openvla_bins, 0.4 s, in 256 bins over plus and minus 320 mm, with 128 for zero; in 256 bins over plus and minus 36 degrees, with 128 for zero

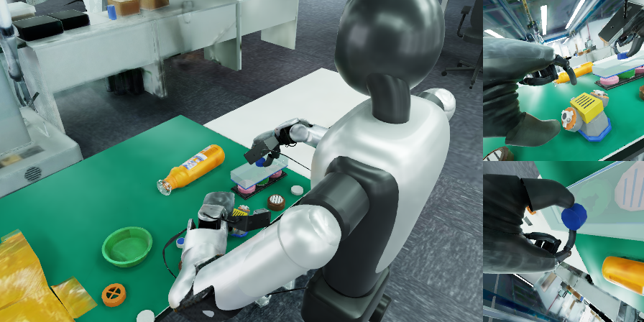R 72 -1 1353, -2 80 61, -71 -44 55, 32, tips 50 122 95, 38 139 133, 23 110 67, 1 114 69, -21 114 67. L -23 165 1124, 10 54 83, 19 81 -55, 68, tips 68 -91 133, 74 -150 141, 47 -101 73, 25 -111 71, 5 -114 70. Camera 886, 0 -81 -58

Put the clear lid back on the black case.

128 134 132 128 128 128 73 128 128 128 128 128 128 128 128 128 128 128 128 128 128 128 128 128 128 128 128 128 177 128 128 128 128 128 128 128 128 128 128 128 128 128 128 128
